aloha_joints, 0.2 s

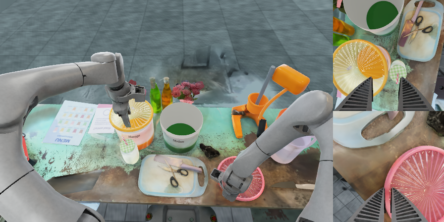R joints 30 -20 -159 -131 124 -17 -40, 336 -212 26, 20 -15 -97, 79 -57 25, 13. L joints -55 41 143 -102 -52 41 -55, 547 261 320, 15 2 -99, -98 -12 -15, 59. Camera -30 49 1036, 66 4 -75, 3 -100 -3
[-0.968, 0.720, 2.503, -1.779, -0.902, 0.724, -0.958, 0.49, 0.532, -0.350, -2.784, -2.281, 2.159, -0.289, -0.705, 0.11]

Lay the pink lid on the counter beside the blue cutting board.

[-0.968, 0.720, 2.503, -1.779, -0.902, 0.724, -0.958, 0.50, 0.526, -0.349, -2.779, -2.278, 2.160, -0.286, -0.706, 0.00]
